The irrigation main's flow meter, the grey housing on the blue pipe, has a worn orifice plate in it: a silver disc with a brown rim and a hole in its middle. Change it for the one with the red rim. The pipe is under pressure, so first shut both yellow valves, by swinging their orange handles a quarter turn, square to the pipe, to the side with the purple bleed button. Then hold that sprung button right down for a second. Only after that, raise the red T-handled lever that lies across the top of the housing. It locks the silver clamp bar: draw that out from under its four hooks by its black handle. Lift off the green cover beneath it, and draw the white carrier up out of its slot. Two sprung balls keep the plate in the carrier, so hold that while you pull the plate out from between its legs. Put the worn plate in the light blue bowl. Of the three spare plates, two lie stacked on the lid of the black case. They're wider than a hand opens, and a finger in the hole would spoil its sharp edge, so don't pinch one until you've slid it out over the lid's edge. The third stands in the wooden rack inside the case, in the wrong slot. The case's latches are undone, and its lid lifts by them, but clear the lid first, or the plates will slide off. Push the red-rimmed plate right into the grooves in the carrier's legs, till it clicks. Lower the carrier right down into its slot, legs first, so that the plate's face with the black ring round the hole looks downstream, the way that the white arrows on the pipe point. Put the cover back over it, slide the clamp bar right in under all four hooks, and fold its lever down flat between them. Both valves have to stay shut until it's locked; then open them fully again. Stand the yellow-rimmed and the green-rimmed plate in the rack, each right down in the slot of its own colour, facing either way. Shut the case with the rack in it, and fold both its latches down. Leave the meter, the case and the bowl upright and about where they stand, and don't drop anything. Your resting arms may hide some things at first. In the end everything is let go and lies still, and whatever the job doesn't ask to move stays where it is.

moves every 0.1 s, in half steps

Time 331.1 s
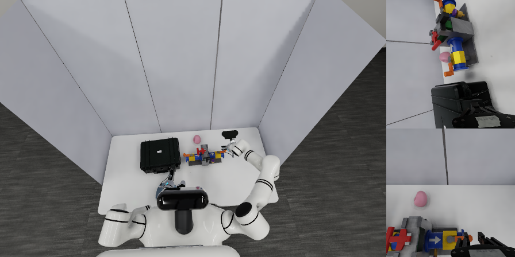C556 R550806414494587550599500512025e580710333 L462819379507551586496586449000e411753291

L501528502
L500526507
L499524513
L499522516
L499518518
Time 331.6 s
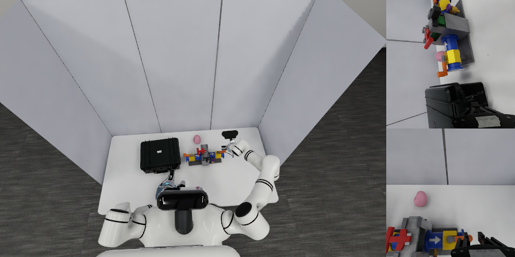C556 R550806414494587550599500512025e580710333 L461825382507551585496586449000e414754292

L500512517
L499508516
L498506511
L500504510
L499502508
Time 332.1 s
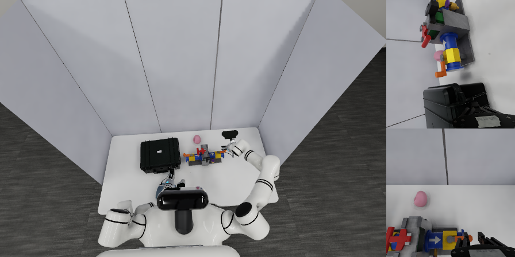C556 R550806414494587550599500512025e580710333 L461827385508552585496586449000e416753294

L499500508
L498500507
L496498505e498496511
L498492494
L500486483
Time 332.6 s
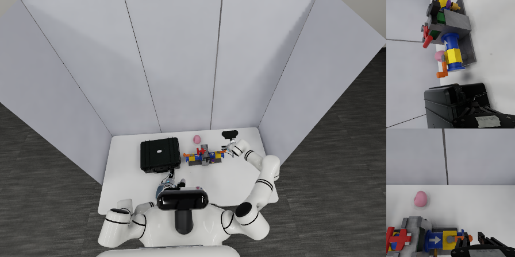C556 R550806414494587550599500512025e580710333 L462826385508551586496586449000e415753295

L501486477500500500514
L498486477500500500506
L494482485500500500508
L492478489
L491476494498498501514
